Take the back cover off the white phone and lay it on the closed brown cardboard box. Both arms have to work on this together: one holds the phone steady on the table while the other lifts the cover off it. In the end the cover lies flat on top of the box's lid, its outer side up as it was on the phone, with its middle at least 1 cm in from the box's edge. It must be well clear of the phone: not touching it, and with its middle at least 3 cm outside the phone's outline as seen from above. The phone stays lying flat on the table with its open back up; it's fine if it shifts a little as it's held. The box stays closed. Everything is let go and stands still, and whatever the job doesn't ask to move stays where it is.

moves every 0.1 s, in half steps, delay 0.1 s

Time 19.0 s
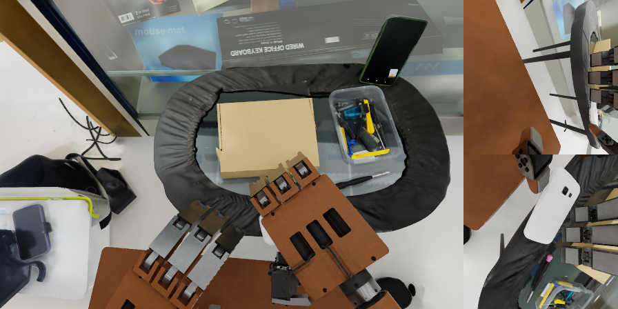C568 R522635266523597492466501406049e575602142 L485646241525596512482493598114e408587141

R502496500498500506500 L506502504
R502496500498500506500 L506502504
R502496502 L508500503
R502498500498500504500 L506502504
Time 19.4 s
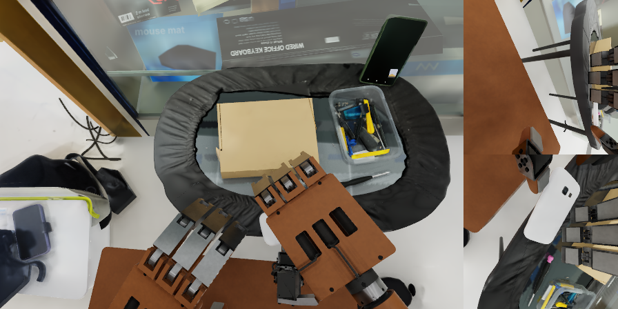C568 R523634266519598492466499406049e577602142 L487646242526596512482493598114e409588143

R500498500498500506500 L504502502
R500496502 L504500502
R500498500 L504500502
R502498500500500504500e516502503 L504502502
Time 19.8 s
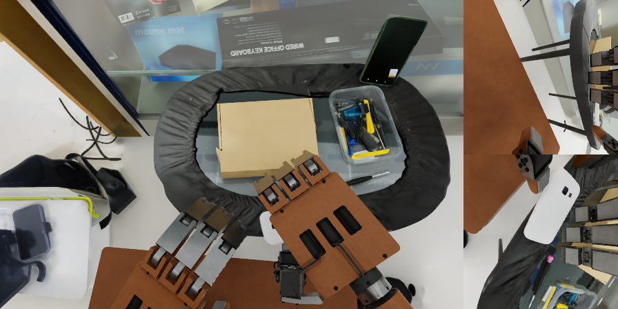C568 R523634266517598491466497406049e579603143 L487646242526596512482493598114e410588143

Re520504504 L504502502
R502498500498500502500 L504500502
R500498500498500504500 L504500502
R500498500 L504502502
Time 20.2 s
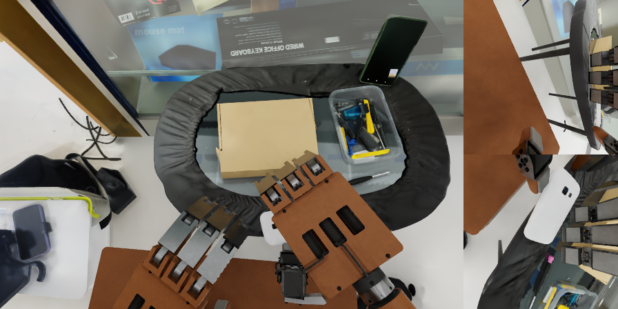C568 R523633266514599491466496406049e581603143 L488646243526596512482493598114e410588144

R502496500500500504500 L504502502
L504502502
R502498500498500504500 L504502502
L504502502
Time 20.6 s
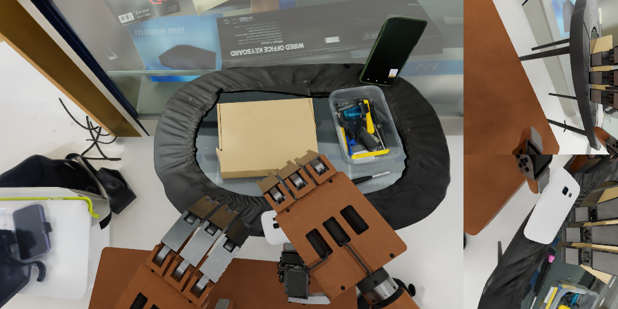C568 R523633266512599490466495406049e582603143 L489647243526596512482493598114e411589144

L504500502
hold
Le490502499
Le490502499
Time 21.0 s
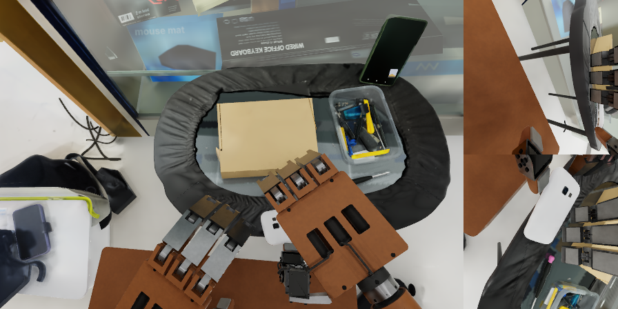C568 R523633266511599490466494406049e583603143 L490647243526596512482493598114e411589145

hold
hold
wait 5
L502500498498500500500
hold
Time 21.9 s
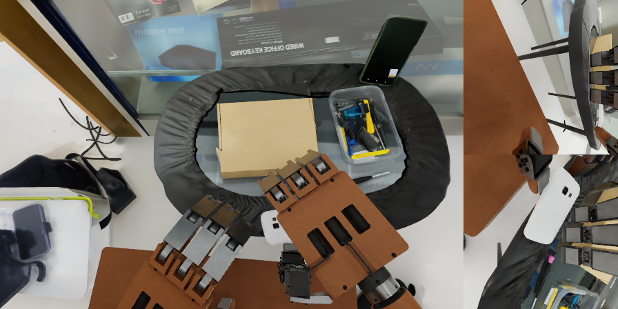C568 R523633266511599490466494406049e583603143 L490647243526596512482493598114e410589145

L504500498
L504500496
L504500496
L504500496
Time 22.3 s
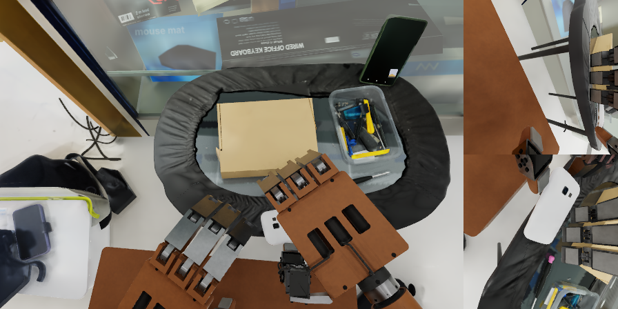C568 R523633266511599490466494406049e583603143 L490647243525596512482492598115e410589145

L504500496
L504500500
L506500500
L506500500
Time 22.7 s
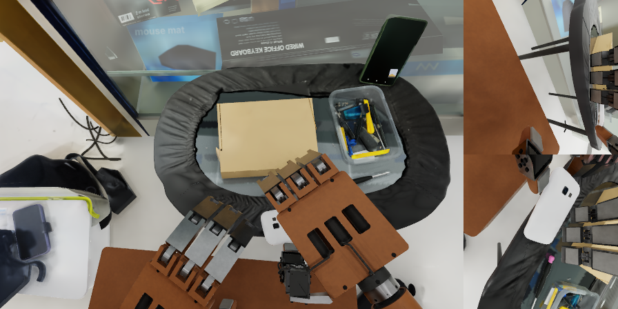C568 R523633266511599490466494406049e583603143 L491647243525596512482493598115e411589145

L506500500
L504500500
L506500500
L504500500
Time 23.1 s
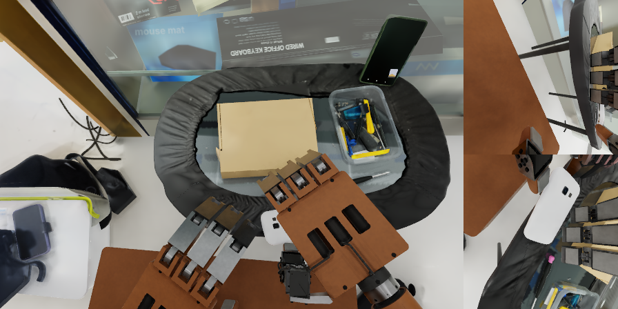C568 R523633266511599490466494406049e583603143 L492647243525596512481493598115e411589145

L504500500
L504500502
L504500502
L506500500
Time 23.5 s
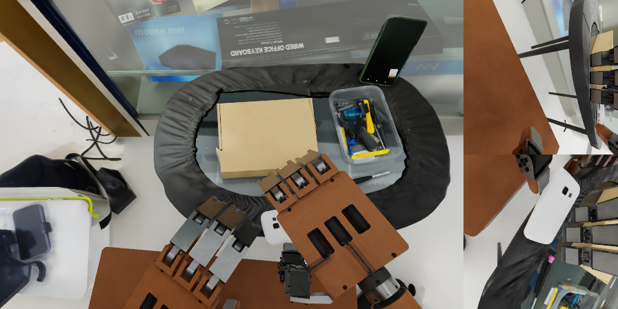C568 R523633266511599490466494406049e583603143 L492647243525596512482493598115e412589145

L506500500
L500500500
L500500500
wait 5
R500498502500502502500 L506500502
L510500501
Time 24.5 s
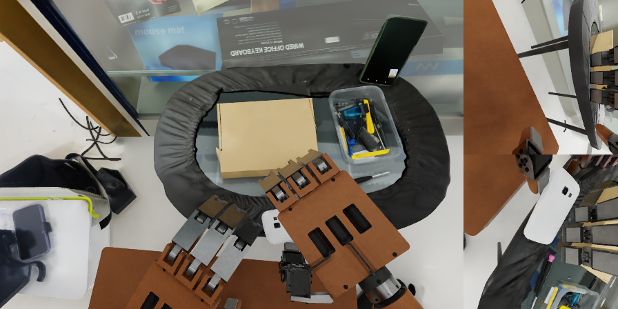C568 R524633266511599490466495406049e583603143 L493647243525596512481493598114e412589146

L508500501
R500498500500500506500 L506500502
R502496502499500510500 L504500500
R502494502497500510500 L504502500
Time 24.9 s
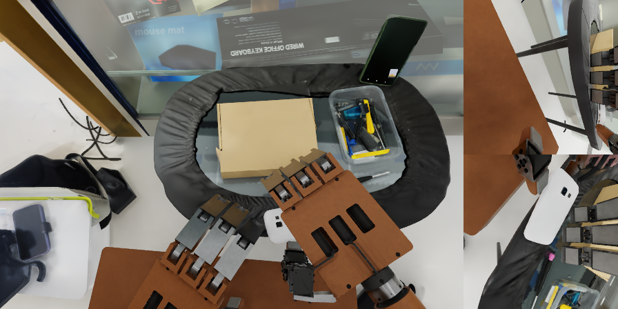C568 R524633266509599490466494406049e585603144 L494647244525596512481493598114e413589146

R502494500499502510500 L504502502
R502494500499502510500 L504500500
R502494500499500510500 L504502500
R502494500497500510500 L504502500
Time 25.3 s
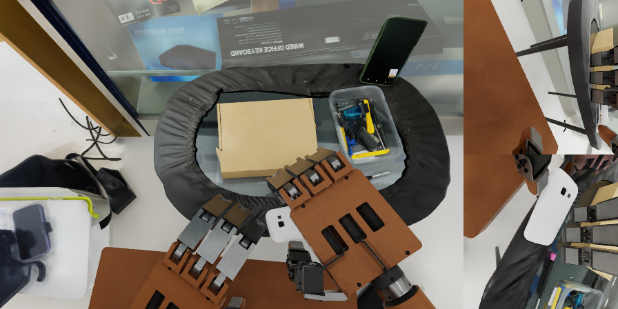C568 R525632267502599489466491406049e590603144 L495647244525596512481493598114e414589147

R502494500497500510500 L504500500
R500496500498500506500
R500496500498500506500 Le492506503
R500496500499500508500 Le492506503
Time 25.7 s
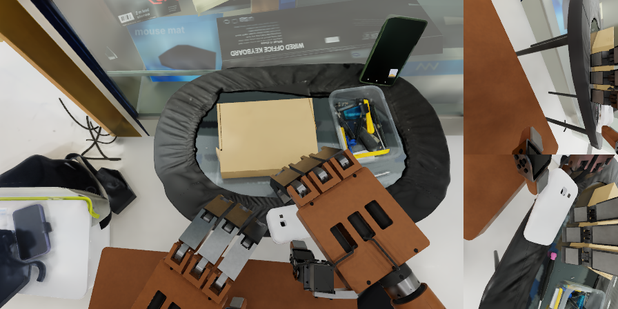C568 R526631267497599488466488407049e594603145 L496647244525596512481493598114e414589147

R498496500499500508500 L502500502
R500496500499500508500
R502494500499500508500
R500496498498500506500
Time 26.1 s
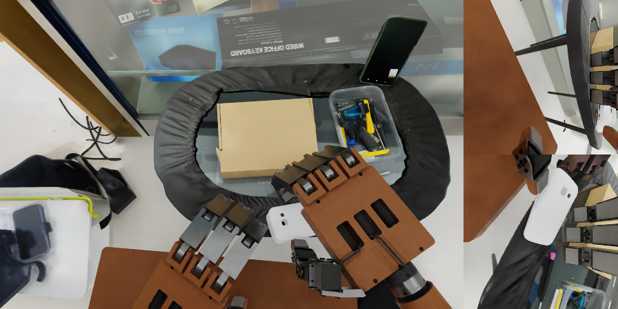C568 R527630267492599488467486407049e597603146 L496647244525596512481493598114e413590147

R500496498498500506500
R500496500
R500496500498502504500
R502494502
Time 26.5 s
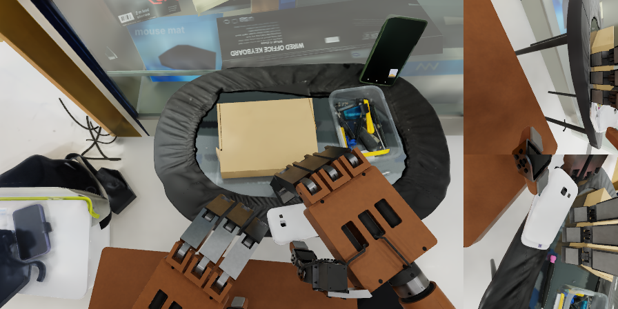C568 R526629267488598486468483407049e599603147 L496647244526596511481493598114e413590147

R502496502
Re514500505
Re514500505
R504500504
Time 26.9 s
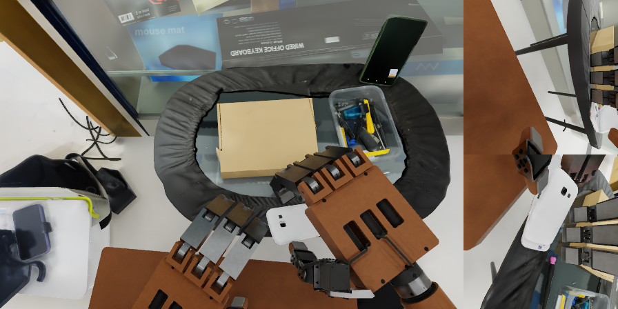C568 R525628266487598486468482407049e599603147 L496647244526596511481493598114e413590147

hold
hold
hold
hold
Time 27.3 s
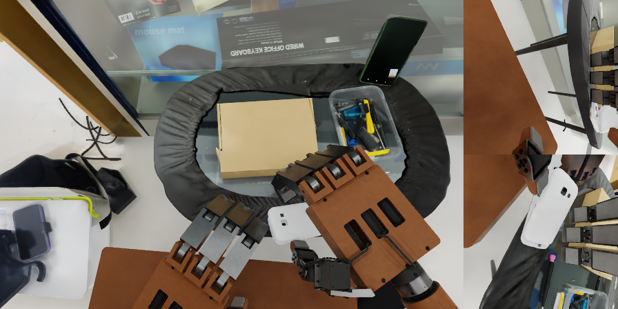C568 R526628267487598486468482407049e600603147 L496647244526596511481493598114e413590147

hold
hold
R502492500502498500500 L500502500
R504484500502498498500
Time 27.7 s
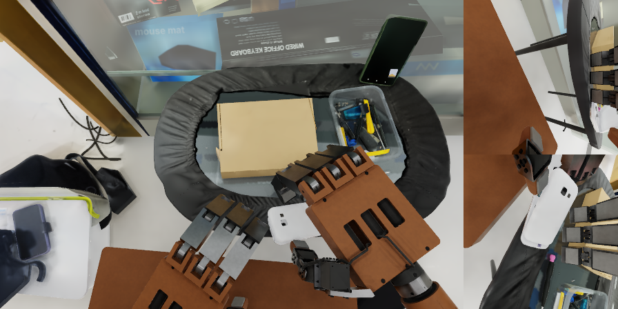C568 R526628267487598486468483407049e599603147 L496647244526596511481493598114e413590147

R504478500501498492500
R500476502503500488500 L500502500
R498486500501500490500
R496488502501500488500 L500500500
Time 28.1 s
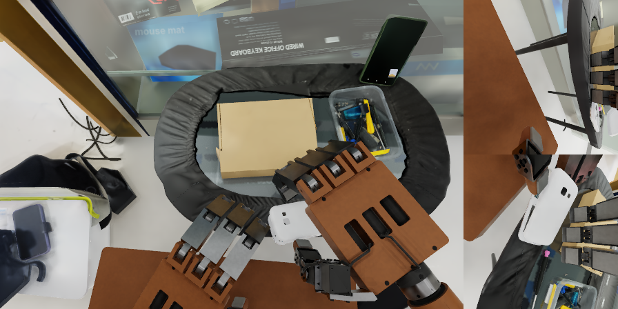C568 R526624267494599488468486406049e595604147 L496648244526596511482493598114e413590148

R494484504503500484500
R492484505503500484500 L500498500
R496486504503500488500 L498496498
R496486504501500492500 L496496498
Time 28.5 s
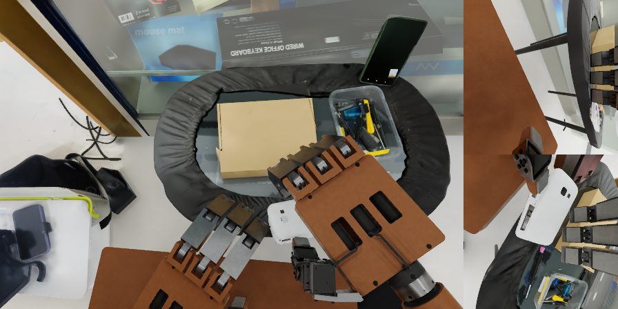C568 R525621267504599490467492406049e585604147 L496647244526596511482493598114e413590148

R496488506501500492500 L498496500
R496490506501500492500 L498496500
R498490504501502492500 L498496498
R498492502502502494500 L498496498
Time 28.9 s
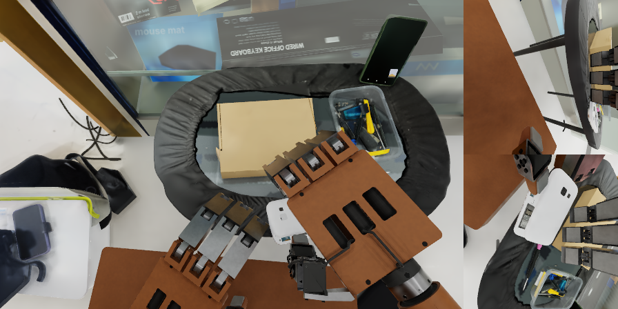C568 R524619268511599490466494406049e579605148 L496646244526596512481493598114e413589147

R498494502
R495484508501500490500 L498488500
R493472515503500484500 L498480500
R495480510503500490500 L500488498
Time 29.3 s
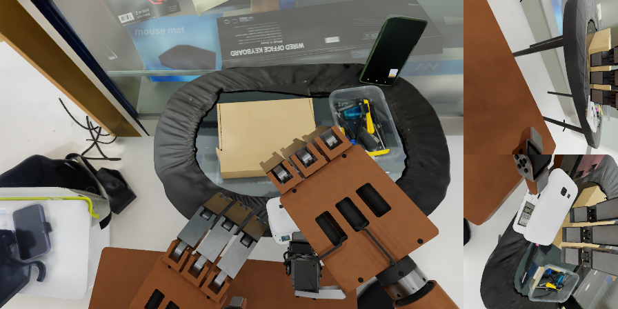C568 R524615270519598492466499406049e573604149 L495643244526596512481493598114e413589146

R498494504
hold
hold
hold
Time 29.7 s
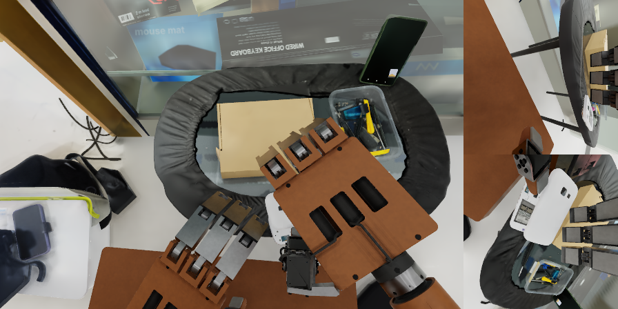C568 R523614271520598493466500406049e568605154 L495643244526596512481493598114e413588145

R504506522500502498500e489502517
R512516575502506494500e454504558
R512520627501508492500e418498601
R490512647500506496500e396482627
R452500634500498500500e393462623
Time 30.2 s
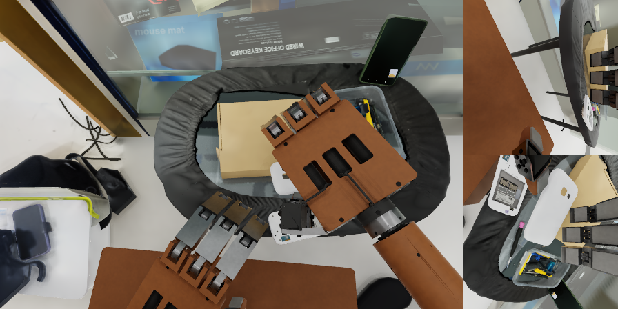C568 R526619294526596492461503408049e556603168 L495643244526596512481493598114e413588145

R430488602500492502500e412454599
R438484559500492504500e445464561
R472488520e478484522
R494496504
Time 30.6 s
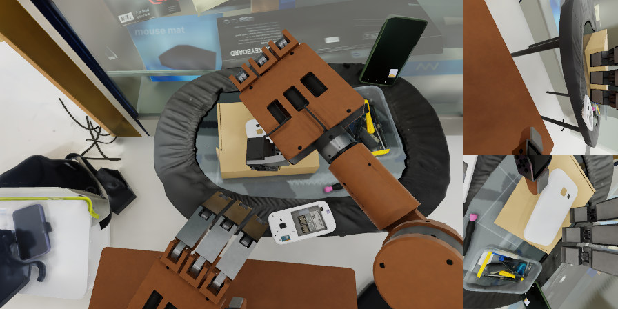C568 R515616308525597494465503406049e543597184 L495643244526596512481493598114e413588145

R500500500
hold
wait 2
R500508502 L512498499502496504500
R500514500 L522496498502492506500
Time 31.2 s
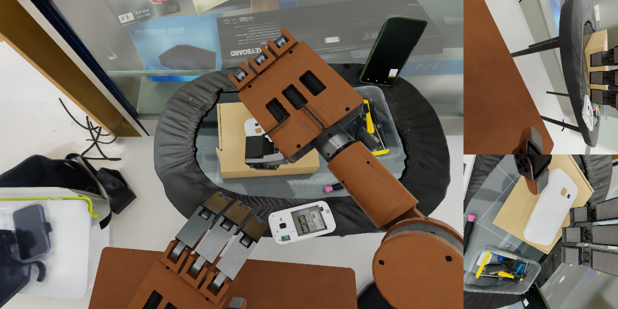C568 R515617309525597494465503406049e543597184 L496644244524596513480492598114e414587145

R502516500498500498500 L528492498500492506500
R502514500e543524505 L524494498500492506500
R500510500e554530504 L526498496500492506500
R504512502 L528498496500492506500e518492505
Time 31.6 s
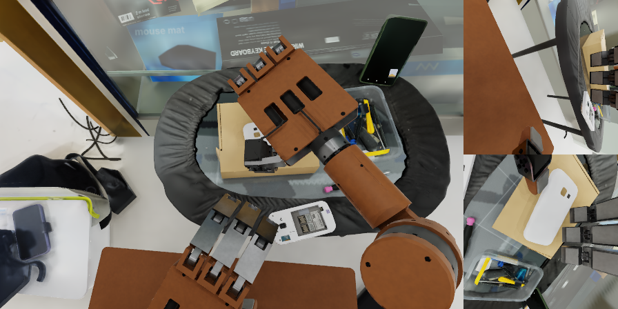C568 R514620308525597492465501406049e547599184 L501643243519597514476491597114e419584144

R502510502 L528498496500492506500e517494507
R500508500 L524500496500494504500
R500506500e532514503 L524498498500492504500
Re539516505 L526496498500492506500
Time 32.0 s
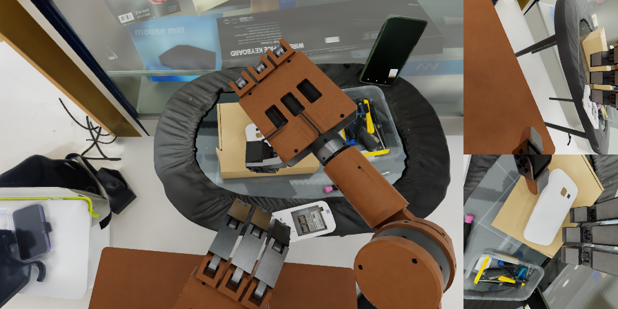C568 R514622308525597492465501406049e551602184 L507643242512598516470488595114e423583146

R502504502 L528496498500492504500
L524498498500492504500
R500502500500500500521 L514510499
R500500500500500500521e518506501 L504522502
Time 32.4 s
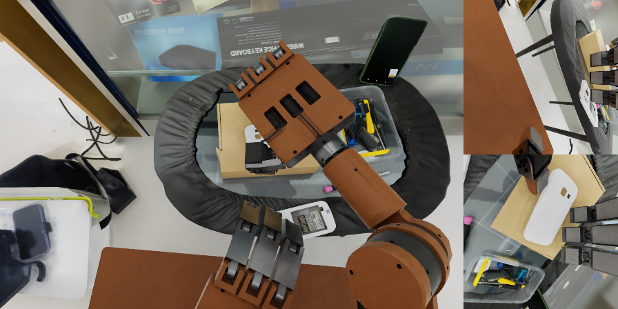C568 R515623308526596493465502406056e555603185 L511643241508598517467487593114e423585149

Re520508502 L500524502
L499514512
L498504520
L498502522
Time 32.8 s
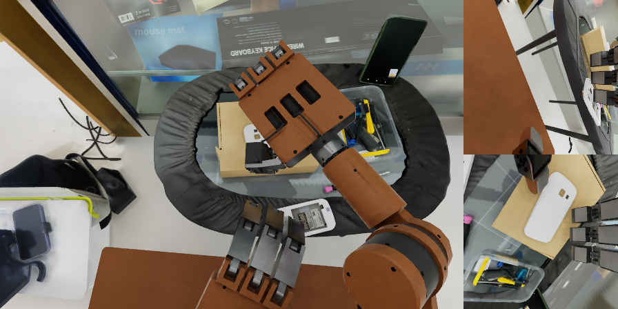C568 R515623308526596493466502406068e557604185 L512645243510598517467487593115e423587152

L498502520
L499502518
Re516506501 L499504516
Re516506501 L499504512
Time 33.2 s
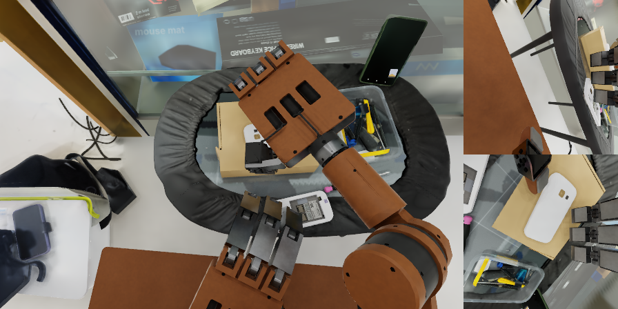C568 R515623308525596492465502406068e558604186 L511645247510598517467487593115e424587153

L499502512
L501502512
L501502510
L499502510
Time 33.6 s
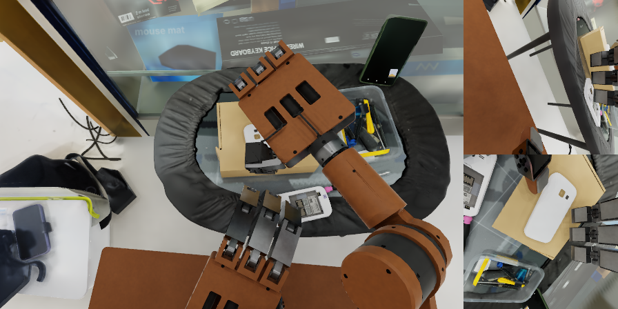C568 R515623308526596493465502406068e559605186 L511646249509598517467487593115e424588155

L499502510
L501502508
L501502508
L501500508
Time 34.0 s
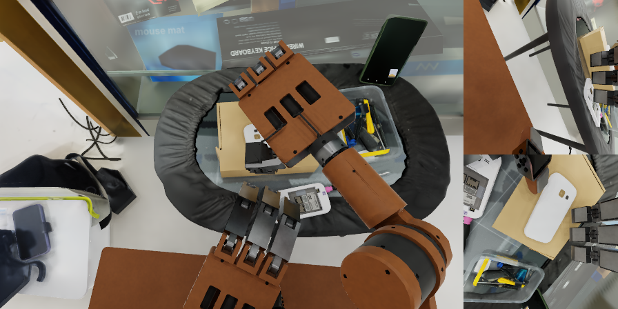C568 R515623308526596493465502406068e559605186 L511646251509598517467487593115e424588155

L500502506
L500502506
L500502506
L500502504
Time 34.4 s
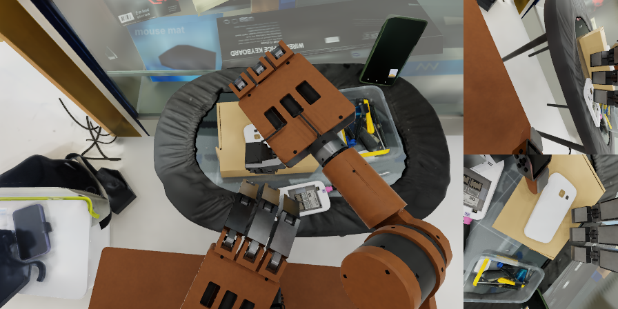C568 R515623308526596493465502406068e559605186 L511646252509598517467487593115e424589156

L500502504
Re510504499 L500502506
Re510504501 L500500506
L500502506
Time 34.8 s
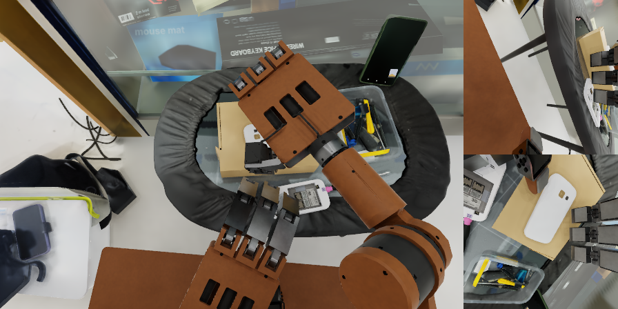C568 R515623308525596493466502406068e560605186 L510646253510598517467487593115e424589156

L500502504
L500502504
L500502506
L500502504
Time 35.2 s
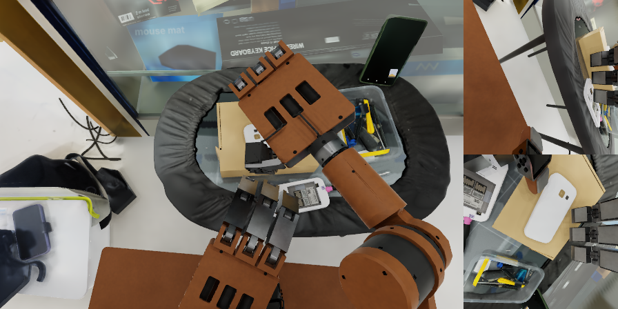C568 R515623308526596493466502406068e560605186 L510646254510598518467487593115e424589157

hold
hold
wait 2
R500486500502502502500 L500484500500500500500
R500470498 L500466500
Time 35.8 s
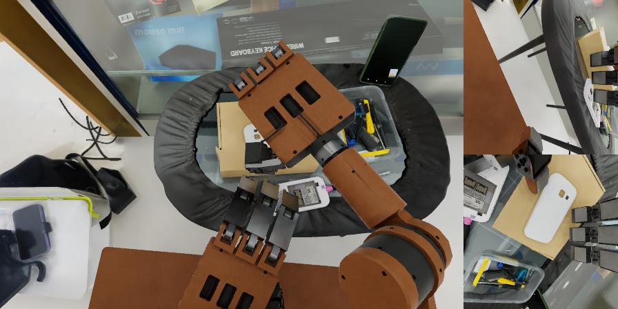C568 R515622308526596493465502406068e560605187 L510646255509598517467487593115e424589156

R500450500 L485452493
R500436500 L475444488
R500460500 L483468491
R498488500 L496494496e511486487
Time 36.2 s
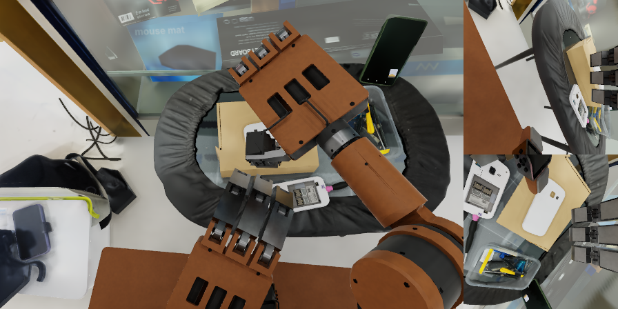C568 R515611308525597494465504406068e557604188 L507635254509598518466486593114e422586149

R500500500 Le514488495
hold
hold
hold
